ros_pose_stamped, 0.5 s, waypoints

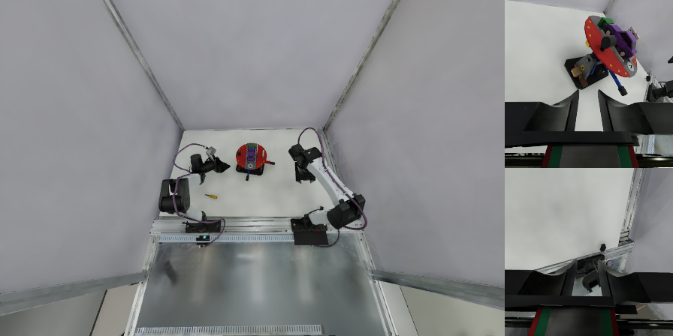R 201 -274 195, 18 -32 -93, -12 -94 31, 43. L 357 179 116, 56 -79 -25, -62 -61 49, 37. Camera -146 2 970, 49 1 -87, -1 -100 -2
right_pose: {position: {x: 0.2012, y: -0.2740, z: 0.1947}, orientation: {x: 0.981, y: -0.043, z: 0.097, w: 0.161}}
right_gripper: {position: 0.0433}
left_pose: {position: {x: 0.3572, y: 0.1794, z: 0.1162}, orientation: {x: 0.775, y: -0.162, z: 0.450, w: 0.413}}
left_gripper: {position: 0.0374}

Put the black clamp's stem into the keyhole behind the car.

right_pose: {position: {x: 0.1506, y: -0.3334, z: 0.1547}, orientation: {x: 0.994, y: -0.049, z: 0.004, w: 0.092}}
right_gripper: {position: 0.0426}
left_pose: {position: {x: 0.3570, y: 0.1793, z: 0.1158}, orientation: {x: 0.776, y: -0.165, z: 0.448, w: 0.412}}
left_gripper: {position: 0.0380}
